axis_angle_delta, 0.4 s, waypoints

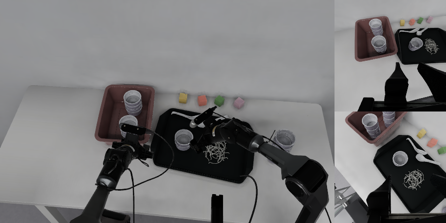R 323 14 179, 37 36 -86, 70 -72 0, 99. L 256 243 207, 64 -16 -75, -24 -97 0, 50. Camera -322 98 1237, 58 4 -81, 7 -100 0

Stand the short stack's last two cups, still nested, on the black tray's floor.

done
